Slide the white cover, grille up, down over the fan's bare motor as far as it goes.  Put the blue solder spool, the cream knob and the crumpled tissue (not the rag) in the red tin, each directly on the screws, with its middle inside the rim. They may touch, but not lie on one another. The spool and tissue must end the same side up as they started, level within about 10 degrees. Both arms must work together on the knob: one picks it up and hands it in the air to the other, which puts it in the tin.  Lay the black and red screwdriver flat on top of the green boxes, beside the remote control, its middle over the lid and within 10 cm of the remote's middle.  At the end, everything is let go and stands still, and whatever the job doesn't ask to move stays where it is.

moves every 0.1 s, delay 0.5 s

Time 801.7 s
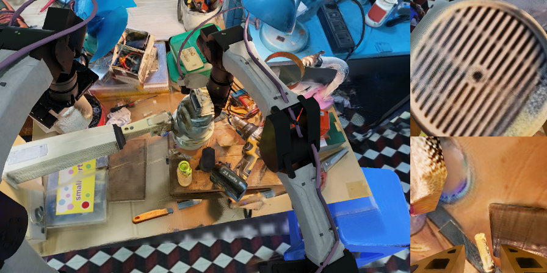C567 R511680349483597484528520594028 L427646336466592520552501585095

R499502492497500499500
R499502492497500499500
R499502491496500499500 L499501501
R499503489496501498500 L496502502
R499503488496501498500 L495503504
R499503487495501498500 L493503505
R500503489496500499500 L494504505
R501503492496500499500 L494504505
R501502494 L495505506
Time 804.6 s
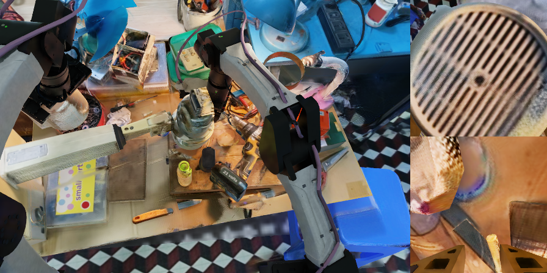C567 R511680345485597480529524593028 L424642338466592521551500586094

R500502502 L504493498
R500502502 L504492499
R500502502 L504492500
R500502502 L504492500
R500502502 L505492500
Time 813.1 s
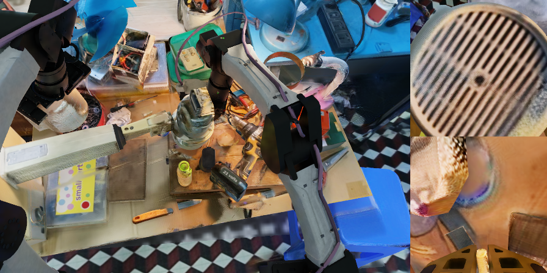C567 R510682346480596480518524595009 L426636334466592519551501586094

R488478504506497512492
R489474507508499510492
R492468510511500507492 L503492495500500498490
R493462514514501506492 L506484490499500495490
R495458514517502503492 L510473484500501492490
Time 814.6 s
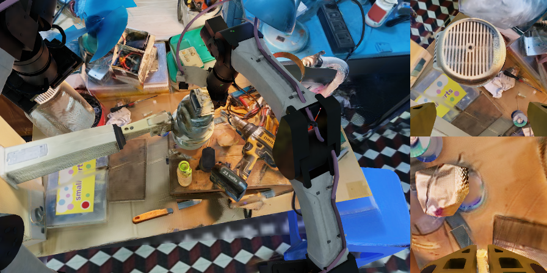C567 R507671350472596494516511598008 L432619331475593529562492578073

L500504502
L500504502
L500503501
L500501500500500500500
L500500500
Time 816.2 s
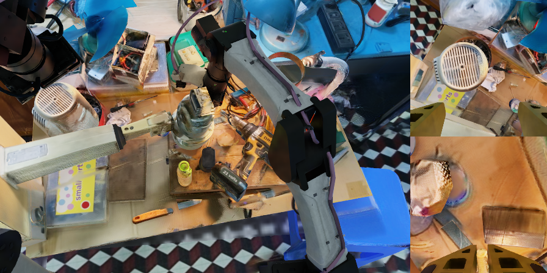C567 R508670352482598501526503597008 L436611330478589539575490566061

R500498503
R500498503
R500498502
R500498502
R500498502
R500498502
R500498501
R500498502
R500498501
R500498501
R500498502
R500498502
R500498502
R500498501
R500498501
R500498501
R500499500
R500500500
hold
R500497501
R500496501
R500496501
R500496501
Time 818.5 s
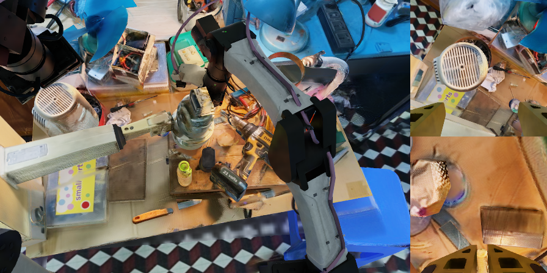C567 R508671352483598502526503597008 L436611330478589539575490566061

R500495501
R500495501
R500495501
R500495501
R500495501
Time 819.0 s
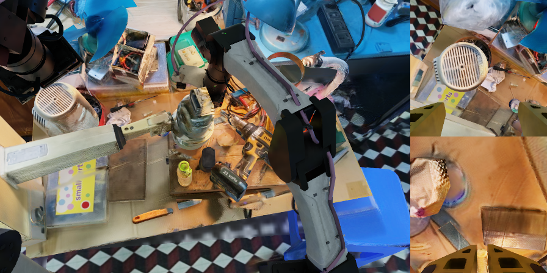C567 R509672352483599501526503597008 L436611330478589539575490566061

R500495501
R500495500
R500495500
R499495500
R500495500
R500495501
R500495501
R500495500
R499495500
R500495500
R500494501
R500494501
R500494500
R499494500
R499494500
R500494501
R500488500501499501493 L500505502500494498530
R500481499502498501493 L501510503500489496530
R504477505506499496493 L501515505499483494521
R508474511510501492493 L501518507499479492505
R515469515513504488493 L501521508499477492500
R519468513514506485493 L502523508498476492500
R517462511514508487493 L501523506498475492500
R515454511515509489493 L501523506498475493500
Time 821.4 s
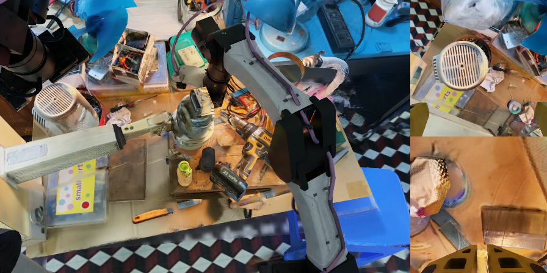C567 R509671352483599502526503597008 L436611330478590538571488570091

R511441505511506499493 L501523505498475493500
R509434498507502507493 L501524504498475494500
R504432489507503511493 L501525503498474494500
R498431483509504513493 L501526503498474495500
R493431474509507517493 L500525504498474495500
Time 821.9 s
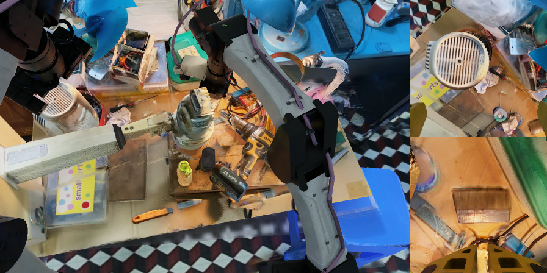C567 R514664358498599516530486594008 L436618332477592532548482586094

R490434469507509521493 L500525504498474496500
R487439464504511527493 L500525503498474496500
R486441463501513531493 L500526502498474497500
R495443466499517535493 L499526501497474497500
R503442471498521539493 L499526500497475498500
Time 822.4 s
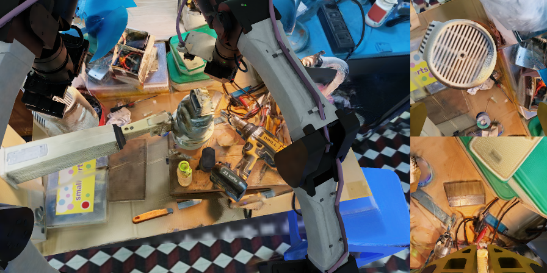C567 R516643357493596527536477590008 L436624334476594525519479596094

R514448479497525539493 L499520499497482499500
R522452486496528539493 L499514498497489500500
R523461491495529537493 L499509497497494501500
R523469493493529536493 L499508497496496501500
R522481495491528535493 L499508497496498501500
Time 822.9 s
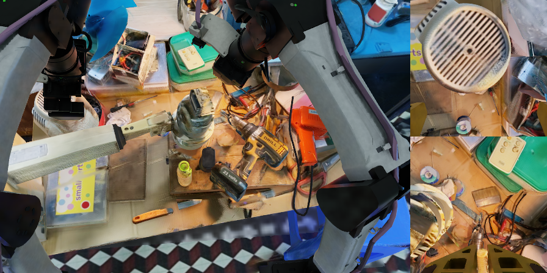C567 R516622342471590532556489582008 L437631335475595519489478597094

R522489496489528534493 L498508497496498502500
R518501497486525531493 L499507497496499502500
R514507498485523529493 L499508496495499502500
R504501501491514522493 L498508497495499502500
R497493502498507515493 L498508497495499502500
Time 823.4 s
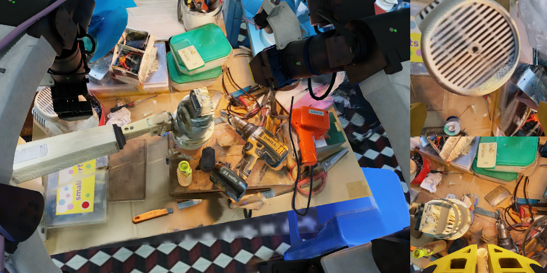C567 R530610335453578541582522552008 L437634336475595517477477595094

R492484504504502509493 L498507496495500502500
R492483502506499506493 L498506496496500502500
R493486501505499505493 L498506496496500502500
R494487500505498504493 L499506496496500502500
R494488500505498504493 L499506496496500502500
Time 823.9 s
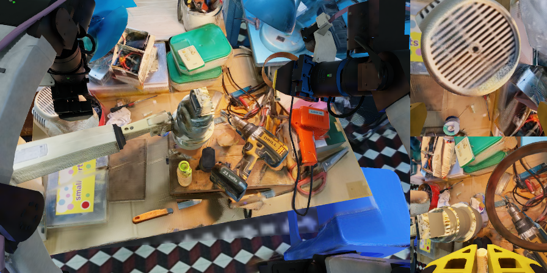C567 R541617333446573542583554515008 L437634336475595517476477594094

R494488500505498503493 L498506496496500502500
R494488500505498503493 L498506496496500502500
R494488500505498503493 L498506496496500502500
R495488501505498503493 L498506496495500502500
R495488500505498503493 L498506495495500502500
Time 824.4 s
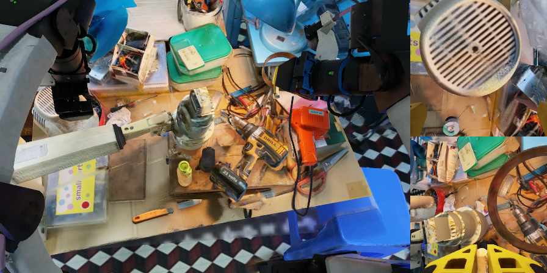C567 R540616334444570544581557513008 L437634336475595517476477594094

R495488501505498503493 L498506495496500502500
R495488501505498503493 L498505496496500502500
R495488500505498503493 L498505496496499502500
R494488500505498503493 L498504496496499502500
R494488500505498503493 L498504496496500502500
R495488501505498503493 L498504496496500502500
R495488500505498503493 L498504496496500502500
R495488500505498503493 L498504496496500502500
R494488501505498503493 L498504496496500502500
R495488500505498503493 L498504496496500502500
R495488500505498503493 L498503497497500501500
R495488500505498503493 L499501498
R495488501505498503493
R495488501505498503493
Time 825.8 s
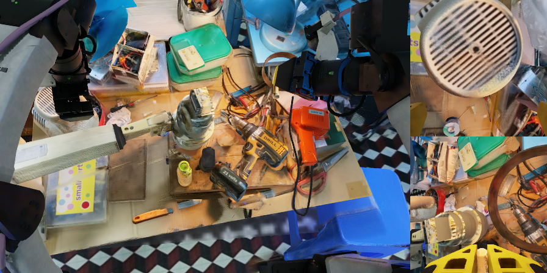C567 R540616334444570544581557512008 L437635336474595516476478595094

R495489500505498502493
R496491500504498502493
R496491500504498502493
R496492501504498502493
R496492501504498502493
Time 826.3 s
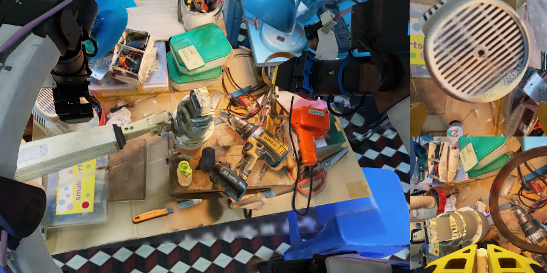C567 R540615334443570544581558513008 L436636335473596513476481595094

R496492501503498502493 L498505502499499503500
R496493500503499502493 L497512503497498505500
R497493500503499501493 L495519503496498507500
R497493500503499501493 L496523504495498508500
R497493500503499501493 L495522502494498508500
R497493500503499501493 L494523501494498508500
R497493500503499501493 L490520500495498507500
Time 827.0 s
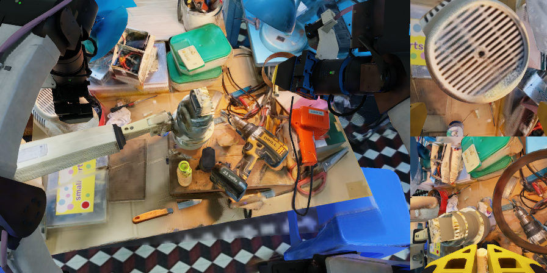C567 R539615334443569544580558514008 L436636335472595512476481595094

R497493500503499501493 L487517499496498506500
R497493500503499501493 L485510498498499504500
R497493501503499501493 L486506498
R497494501503499501493 L488504498
R498496501 L490501499
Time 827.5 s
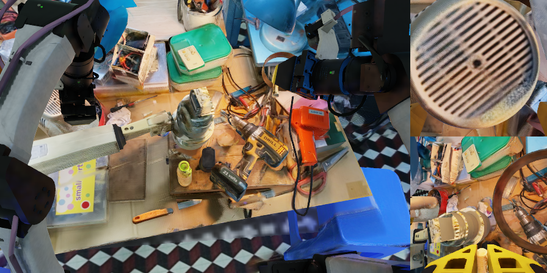C567 R539615334443569544580558514008 L434643336464593506476485596094

R498497501 L493500498
R499498500 L493500498
L493500498
L494500498500500501482
L494500498500500501482
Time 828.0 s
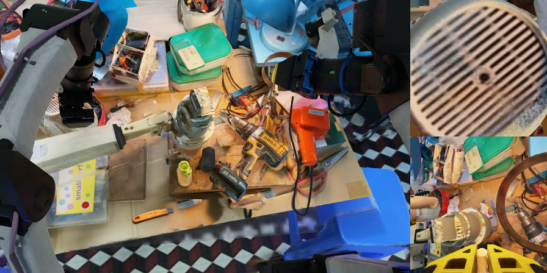C567 R539614334442568545580558515008 L431646336461592504476486596094

L494500498500500501483
L493500498500500501483
L494500498500500501483
L494500498
L494500498
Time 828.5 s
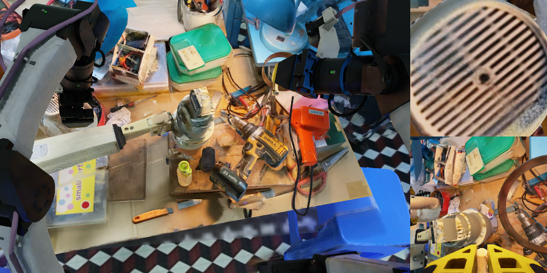C567 R539613334442567546580558516008 L431646336461592504476486596093

L494500498
L494500498
L494500498
L494496498
L495491498502500501490
L496487498
L496483498503500501490
L498477498505501501490
L500472499506502500490
L500473499506502500490
L500476499506502500490
L500481497504502500490
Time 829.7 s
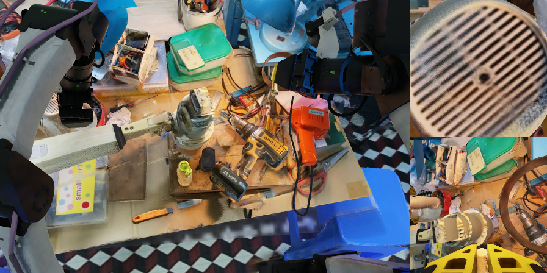C567 R539613334441567546579559516008 L431646336461592504476486596093

L500484497503501500490
L500486498
L500486498
L500486498503501500490
L500487499503501500490
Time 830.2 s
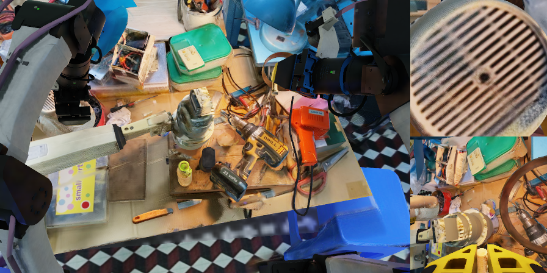C567 R539613334441567546579559516008 L431642336461592507477483596093

L500487499503501500490
L500487499503501500490
L500487499503501500490
L500487499503500500490
L500487499503500500490
L500487499503500500490
L500487499503500500490
L500487499503500500490
L500488499503500500490
L500490498
L500493498
L500496499
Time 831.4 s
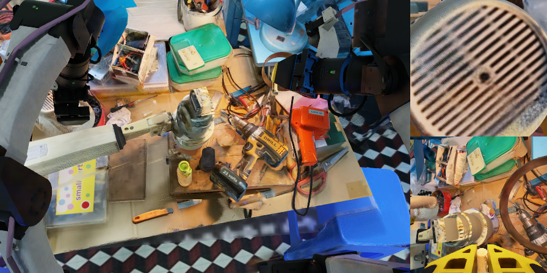C567 R539613334441567546579559516008 L431642336461592507477484596092

L500498500
L501498500
L500498501
L501498500
L501498500
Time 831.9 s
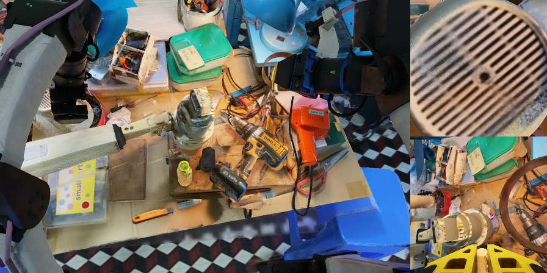C567 R539613334441567546579559516008 L431639336461592508477482596092

L502489501503502498490
L504479501504505496490
L507467500506509493490
L510459498507513491490
L513458493505521494490
L516460490503528497490
L518464488501534501490
L520465489501536503490
L524466491502538505490
L526467493503539505490
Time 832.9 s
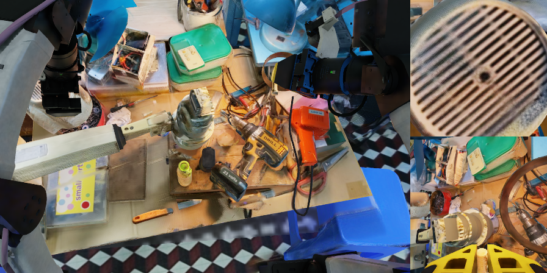C567 R539613334441567546579559516008 L432629336466592518484476596092

L528470495504539505490
L530472497504539505490
L534475501504539504490
L538477503504539503490
L540481504504539503490
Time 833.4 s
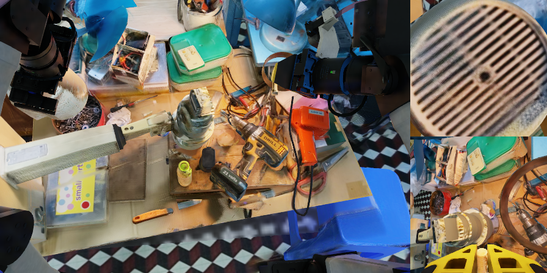C567 R539613334441567546579559516008 L435613331471590532521473594092

L542484503504540503490
L543484503505540502490
L544483504506540501490
L545482504507540501490
L547482504508540501490
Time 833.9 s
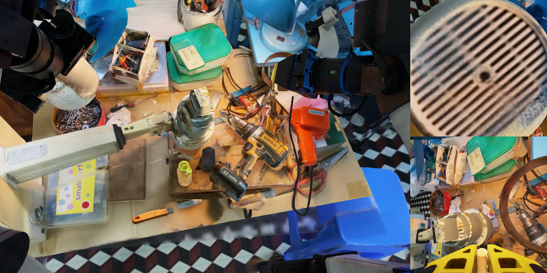C567 R539613334441567546579559516008 L444603328482587546561474575092

L548484503508540501490
L548486503508540501490
L548488503509540501490
L549490503509540502490
L550490503509540502490
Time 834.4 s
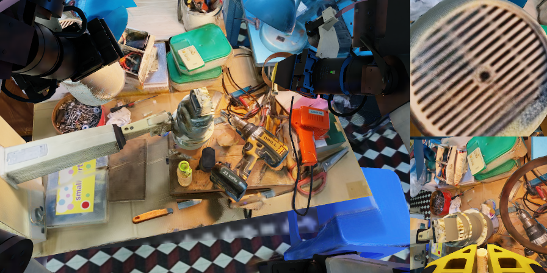C567 R539613334441567546579559516008 L456598326498586551589478540092

L551488503511541501490
L550490503511540501490
L550496502510540501490
L551496502511540501490
L552496502512541500490
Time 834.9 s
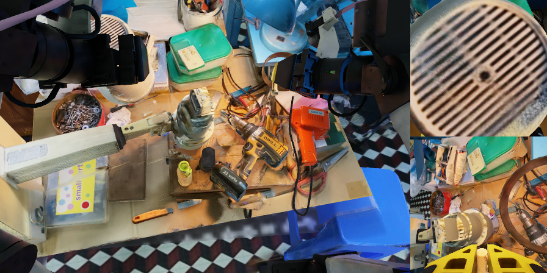C567 R539613334441567546579559516008 L469593322516584552598483497092

L552498503512540500490
L553501503511540500490
L545512508506531500490
L537523511501522500490
L529529514497514501490
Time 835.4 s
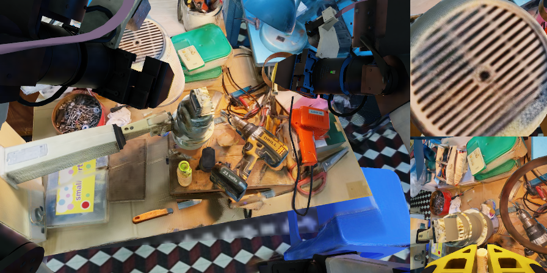C567 R539613334441567546579559516008 L480590318532581548589492454092

L528529516496510500490
L527517515499508497490
L524511512500506495490
L522506511501505494490
L522503511502505494490
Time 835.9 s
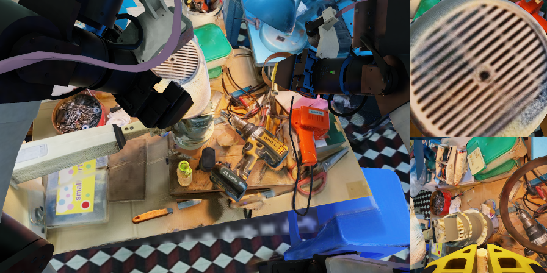C567 R539613334441567546579559516008 L489595316540583538569500427092

L522499511503505493490
L522499511503505493490
L521499511503505493490
L521499511503505493490
L521499511503505493490
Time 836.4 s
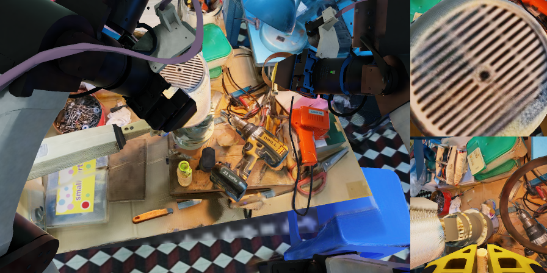C567 R539613334441567546579559516008 L490601317538587532566499425092

L521499511502505493490
L521499510502504493490
L520499510502504493490
L519499509502504494490
L518499509502503494490
L518499509502503494490
L517499509502503494490
L517499509502503494490
L517499509502503494490
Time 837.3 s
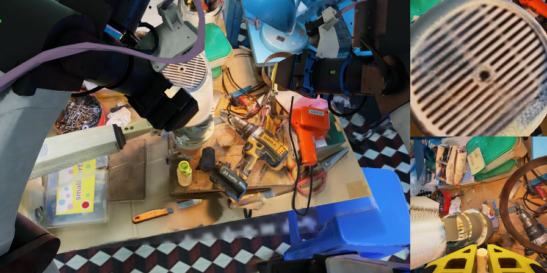C567 R539613334441567546579559516008 L491601318539586532565499424091

L517499509502503494490
L517500508502503494490
L516500508502503494490
L516500508501503494490
L516497507502503494490
L515496507502503494490
L515496507502503494490
L516499508502503494490
L517503508501503495490
L518506509500503495490
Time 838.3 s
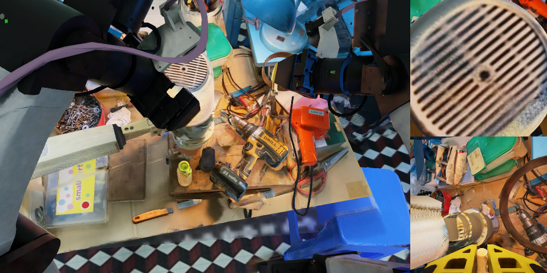C567 R539613334441567546579559516008 L492602318539586532565499424091

L519507509499503495490
L519509510499503496490
L520511510499503496490
L520512510498503496490
L518512510498503496490
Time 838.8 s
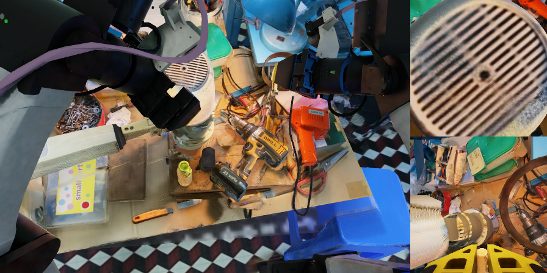C567 R539613334441567546579559516008 L492602318539586532565499424091

L517511511499503496490
L516510510499503496490
L515509510499502496490
L514508509499502497490
L514508509499502497490
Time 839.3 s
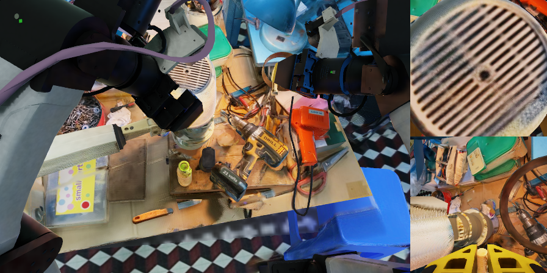C567 R539613334441567546579559516008 L493604319538587530565498424091

L514508509499502497490
L514508509499502497490
L514508509499502497490
L513506508500502497490
L510499504501502496490
L506494500502501496490
L504494499502501497490
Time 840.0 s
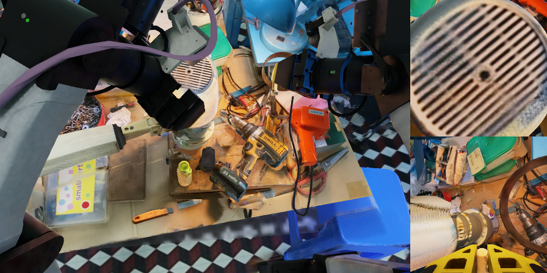C567 R539613334441567546579559516008 L494605319539587529564497423091

L503495499502501498490
L502495498
L501495498
L501495498
L501495498
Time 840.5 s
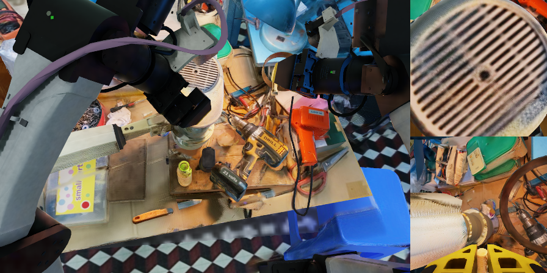C567 R539613334441567546579559516008 L497608322540587528563496423091

L501495498
L501495498
L501495498
L501495498
L501495498
L501496497
L500496497
L499495497
L499493497
L499492497
L499492497
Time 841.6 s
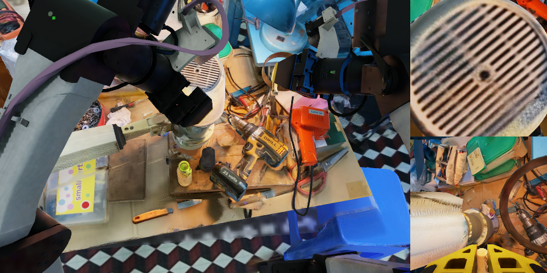C567 R539613334441567546579559516008 L497608322540587528563496422091

L498495497500500499490
L497498497499500500490
L496501497499500501490
L496502497
L496505498498499502490
L496506498498499502490
L496505499498499503490
L496506499498499503490
L497507500498499503490
L497510501497499504490
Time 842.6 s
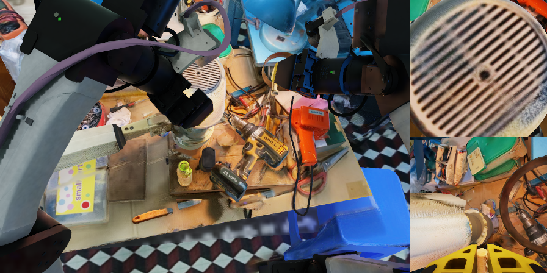C567 R539613334441567546579559516008 L497610322540588526563495422091

L497513501496499504490
L497513501496499504490
L497514501496499505490
L496515501496499505490
L496517501495499505490
L496516501495499505490
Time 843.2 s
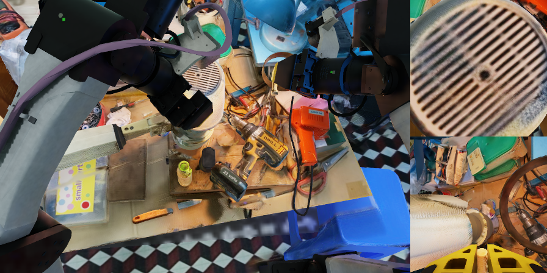C567 R539613334441567546579559516008 L497611322539588525563494422091

L496517501495499506490
L496518501495499506490
L496517500495499506490
L495514500496499505490
L495515500496499506490
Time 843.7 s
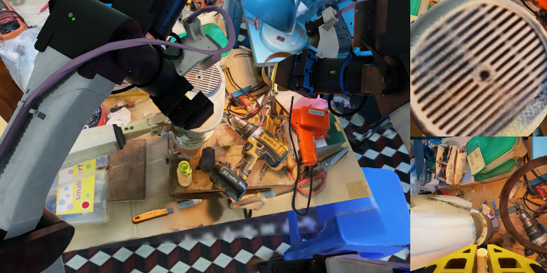C567 R539613334441567546579559516008 L498614322538589523563493423091

L495517500495499506490
L495519500495499507490
L494520500494499507490
L494519499495499507490
L493517499495499506490
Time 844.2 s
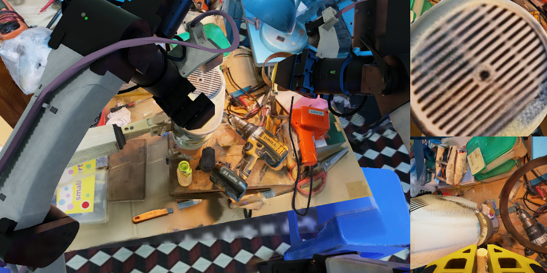C567 R539613334441567546579559516008 L498617323536591521563492423091

L493517499495500506490
L493517500495500506490
L493516500495499506490
L493517499495499506490
L492517499495499506490
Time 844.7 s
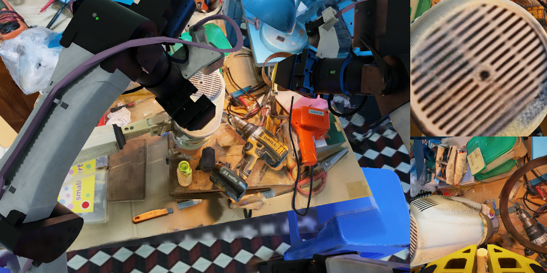C567 R539613334441567546579559516008 L498620323534592518563492423091

L492517499495499506490
L492516500496499506490
L492516499496499506490
L491515499497499506490
L492512500498499505490
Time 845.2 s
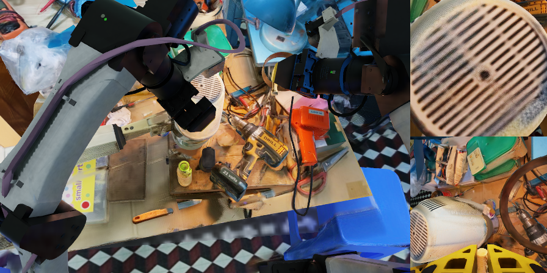C567 R539613334441567546579559516008 L498623324533593516563491423091

L493508501499499504490
L493503501500499503490
L493503501500499503490
L493503500499499503490
L493502500499500503490
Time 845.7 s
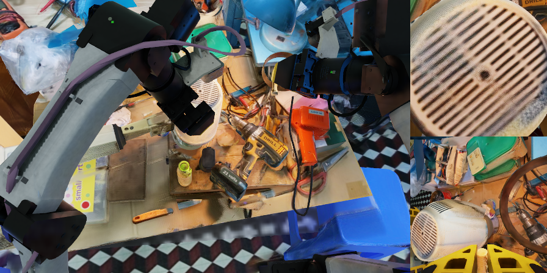C567 R539613334441567546579559516008 L498627323530595512563490423091

L494502500499500503490
L494502499499500503490
L494502499499499503490
L494502499499499503490
L494502499499499503490
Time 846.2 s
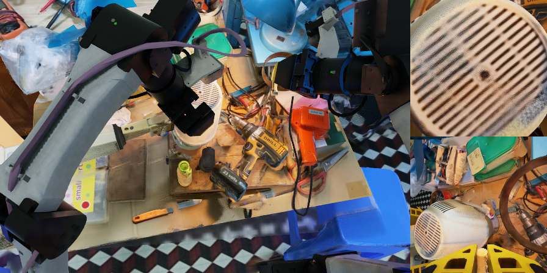C567 R539613334441567546579559516008 L498628323530595512564490423091

L494502499499499503490
L493502500499499503490
L494502499499499503490
L495502499
L496502499
L496501499
L497501499
L497501499
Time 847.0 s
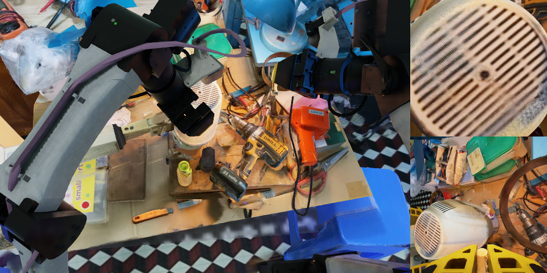C567 R539613334441567546579559516008 L497628323529595512563491423091

L497501499
L497501500
L497501500
L497501500
L497501500
L497501500
L498502500500500501490
L500504501
L500504501500500500514
L500504501500500500505
L500504501
L500504500
L499504499
L499502499
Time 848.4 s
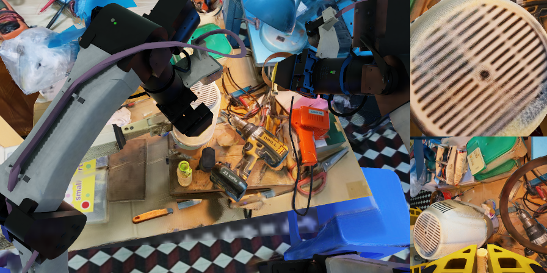C567 R539613334441567546579559516008 L497628323528595512564491423091

hold
hold
L496490498501500498500
L493480496502500497500
L491472495502496493500
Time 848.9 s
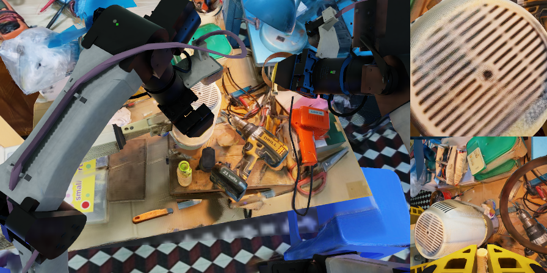C567 R539613334441567546579559516008 L497629323528595512564491423094

L489465494502492490500
L491466493498484484489
L495468492495478479489
R490493497499497504493 L499473491491474474483
R480486493499494507493 L503476492488472471489
R461475485497488514493 L508475492486472468485
R446466479495484520493 L511472492485473465490
